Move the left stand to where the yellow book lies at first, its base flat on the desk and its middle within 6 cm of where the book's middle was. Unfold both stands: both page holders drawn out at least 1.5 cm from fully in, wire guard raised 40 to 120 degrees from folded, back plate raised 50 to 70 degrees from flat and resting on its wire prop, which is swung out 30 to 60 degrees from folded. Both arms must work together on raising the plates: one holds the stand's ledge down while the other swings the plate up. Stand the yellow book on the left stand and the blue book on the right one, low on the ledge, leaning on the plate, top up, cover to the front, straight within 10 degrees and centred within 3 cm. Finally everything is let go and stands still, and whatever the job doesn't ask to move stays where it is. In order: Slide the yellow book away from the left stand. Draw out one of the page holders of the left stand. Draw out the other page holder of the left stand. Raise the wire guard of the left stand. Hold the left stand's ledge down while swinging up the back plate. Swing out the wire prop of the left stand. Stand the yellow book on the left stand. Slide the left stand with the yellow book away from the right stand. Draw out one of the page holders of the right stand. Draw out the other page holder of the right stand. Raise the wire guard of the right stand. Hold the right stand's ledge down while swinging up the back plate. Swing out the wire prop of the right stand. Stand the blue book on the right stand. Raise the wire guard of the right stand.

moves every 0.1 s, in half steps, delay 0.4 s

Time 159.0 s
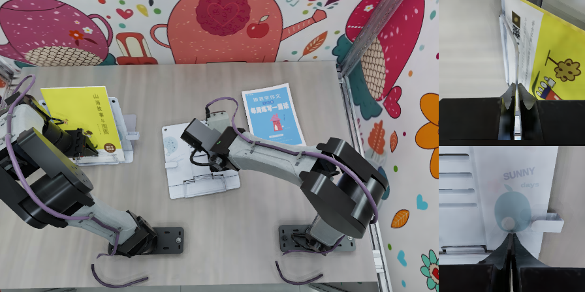C570 R503696306497593538599496516000 L406690309504600500496500600003

R505498519503498505500 L437496489499502510498
R494498517505496505500 L435496489497502510498
R494498517503498505500 L433496488497502510498
R442496508503500505500 L431496488497502510498
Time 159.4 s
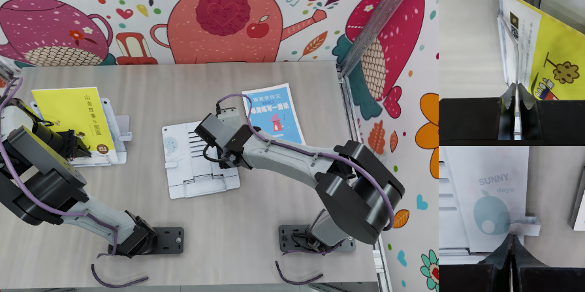C570 R508696308497592538599497516000 L402690308505600500495500600003

R391496499503500505500 L431496486499502510498
R347494495503502505500 L434494485498502512498
R335498485 L434494485496502512498
R375506484503510496500 L431494486496502512498
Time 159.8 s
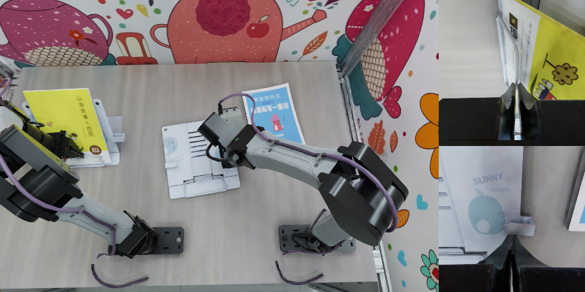C570 R509695308496592538598497517000 L396691308506600501495500600003

R411514487501514490500 L431494486496502512498
R447520492500514488500 L432494484496502512498
R460522496500514486500 L432494484497502510498
R484520500500512486500 L435494485497502510498
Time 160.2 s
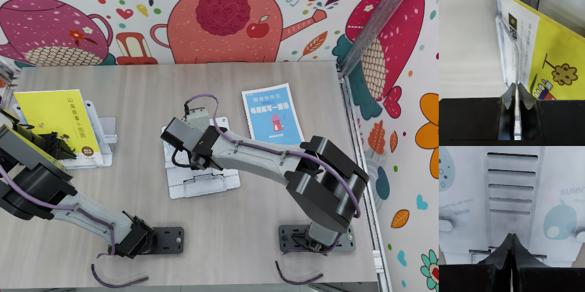C570 R480693306486591540597505523000 L390691307506600501495500600003

R500520502502510488500 L440494483497502510498
R498520502502508488500 L446494484497502510498
R486518500502506488500 L448494485497502510498
R474518498502506488500 L454494485497502510498
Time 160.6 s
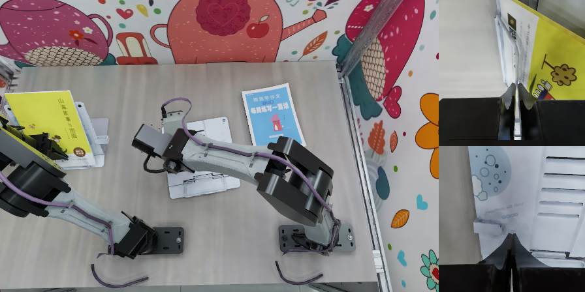C570 R470693304488591539598504520000 L384691306506600501495499600003

R468520497501506490500 L462494486497502510498
R472522496502506488500 L465494487497500510498
R474522496502506488500 L467494487497500510498
R488522500502506488500 L467494487497500510498
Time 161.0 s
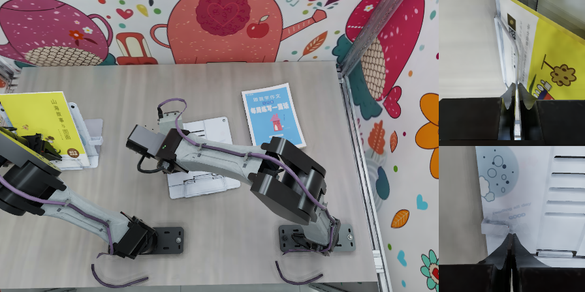C570 R468693304489591539598504519000 L381691306506600501495499600003

R500522502502506488500 L467494487497500510498
R510522503502506488500 L471494490497500510498
R509522505504506488500 L479494493497500508498
R507522507504506488500 L488494498499502506498
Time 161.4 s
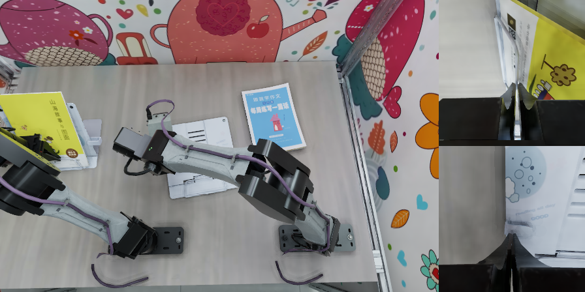C570 R461693303488591539598505519000 L380691306506600501495499600003

R507522507504506488500 L494494501
R506520503503504490500 L497496504
R506516501501502494500 L497496504
R506514501 L497496504
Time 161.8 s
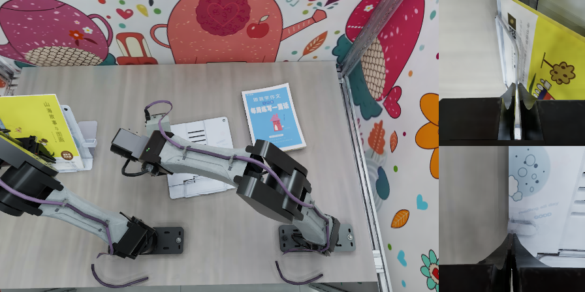C570 R461693303490591539598503519000 L377691304503600499495501600003

R506514501 L499496504
R506514501 L499496504
R506514501 L499496504
R506514501 L499496504
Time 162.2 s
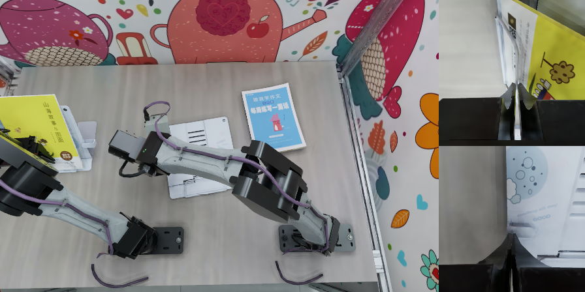C570 R461693303492591541598501517000 L377691304503600499495501600003

R506514501 L499496504
R504514499 L499496504
R504514499 L500496502
R504512499 L500496502
R504512499 L502496502
R518498501 L502496502500500500514
R532480504 L502496502500500500514
R548484505 L502496502502500500511
R560486504 L508500503
R564486507 L508500503
R548482515 L508500503
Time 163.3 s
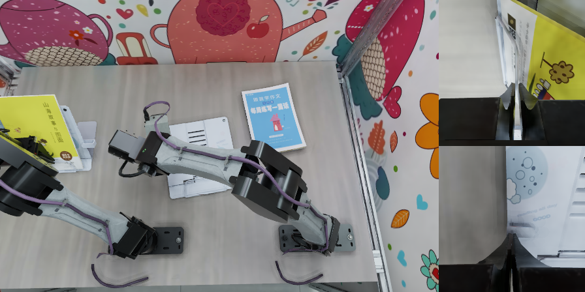C570 R461693303492591541598501517000 L375690304501600498496502600015

R524472518505498507500 L508500503
R514474514505496509500 L508500501
R512478514505496509500 L506500501
R512478514505496507500 L508500501
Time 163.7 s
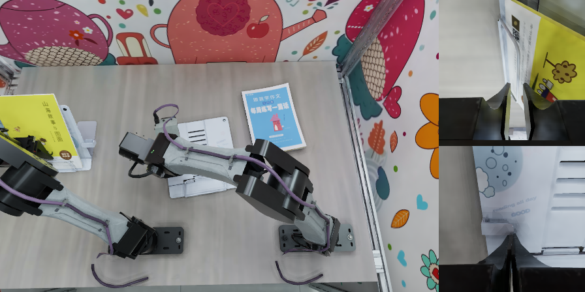C570 R470697302498592538599495516000 L375690304501600498496502600015

R512484514505496507500 L508502499
R512490514503496505500 L510504499
R514494514503496505500 L510504497
R514494514 L508504499
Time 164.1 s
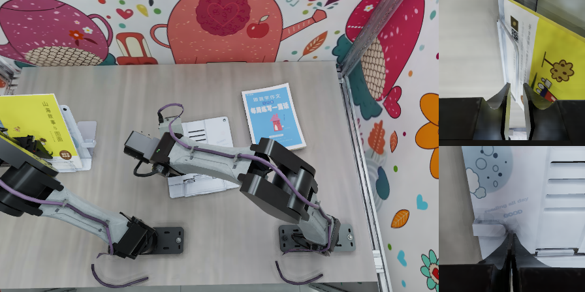C570 R471697302496592539599497516000 L375690304500600499496501600015

R516496512 L506502499
R516494512 L504502499
R516494512 L504502499
R516494512 L504502499
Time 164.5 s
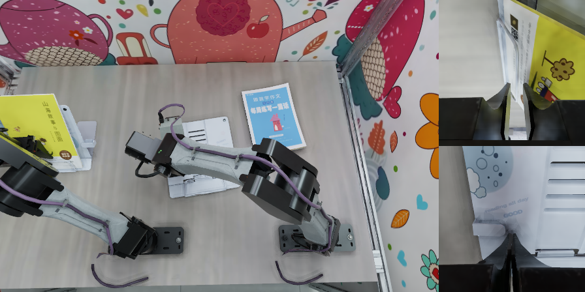C570 R471697302495592540599498516000 L376690304500600499496501600015

R516494512 L504502499
R516494512 L504502501
R516494512 L504502501
R516494512 L504502499
R516494512
R516494512 L504502499
R516496512
R516496512
R510494514
R506494517
R499492520
R495490522
R485490522
R477490517
R474490512
R468492510
R465492507503498507500
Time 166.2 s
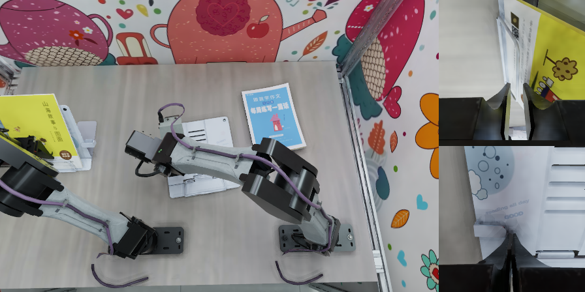C570 R470697303495592540599498517000 L376690304501600500496500600015

R461492507503498508500
R463492507503500510500
R459492504503500510500
R457492502502500512500
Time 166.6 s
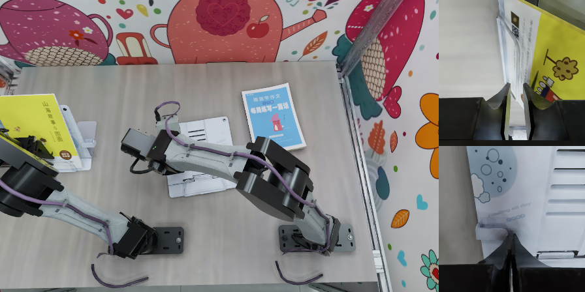C570 R469697304499592539598494517000 L376690304501600500496500600015

R456492500504500513500
R460492496502498512500
R462492497502498514500
R462492497500498514500
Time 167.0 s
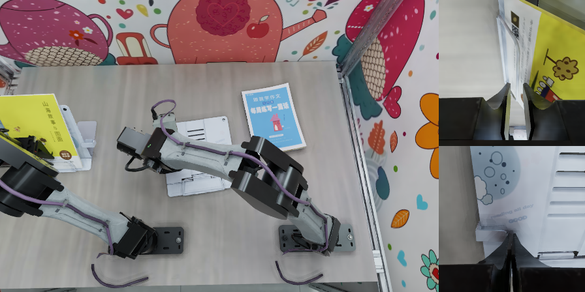C570 R467697305500592539598493516000 L376690304501600500496500600015

R464492497500498516500
R464492497500498516500
R464492495500498516500
R464492497500498516500
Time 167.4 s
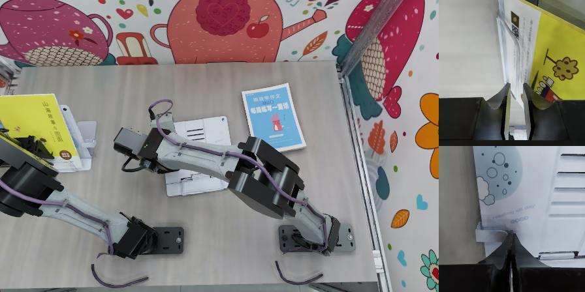C570 R467697305501592540598492516000 L376690304501600500496500600015

R466492497500498516500
R470494496500498514500
R482494497499500508500
R496494499
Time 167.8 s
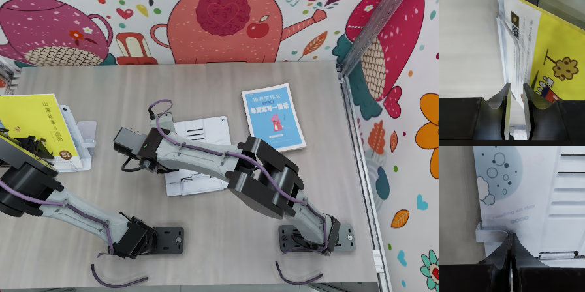C570 R466697305501592540598492516000 L376690304501600500496500600015

R504494499
R506494499
R506494501
R506494499
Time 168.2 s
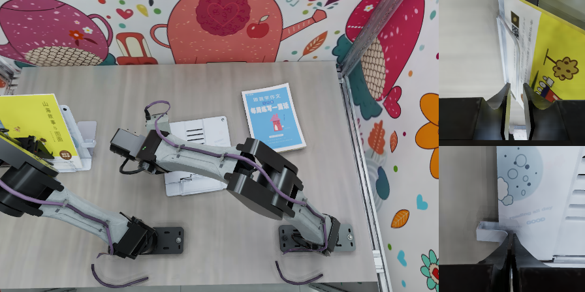C570 R462697305494591541599499517000 L376690304501600500496500600015

R506494499
R506496499
R506496501
R506496501
R506496501
R506496503
R506498503
R506498503
R506498503
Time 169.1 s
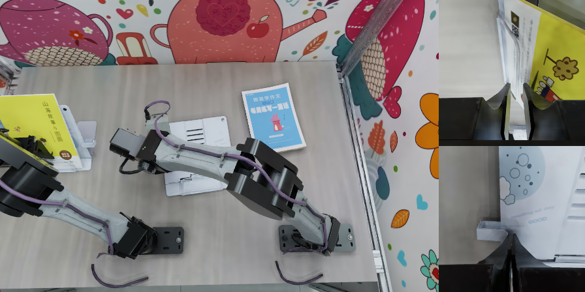C570 R461696304494591540599500517000 L376690304501600500496500600015

R506500503
R527486508
R546472515502504498500
R573472514
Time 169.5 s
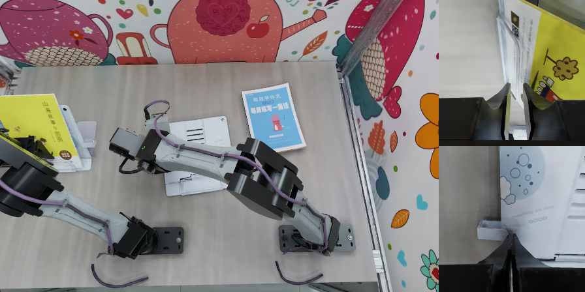C570 R461696304494591540599500517000 L376690304501600500496500600015

R594470517
R596470522
R586476522505496507500
R578482523505494509500
R570486520505492509500
R546486517505492509500
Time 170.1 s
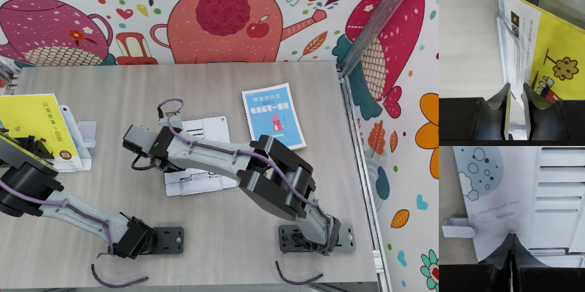C570 R475695305500592538599495513000 L376690304501600500496500600015

R536486515507492509500
R531488512507492509500
R535492509505494507500
R531490510505494507500
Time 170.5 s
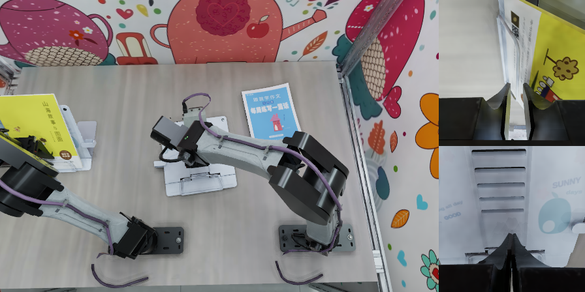C570 R488694308500593538599495512000 L376690304501600500496500600015

R521490511505494507500
R517492508505494507500
R515494506505494507500
R517494506505496507500
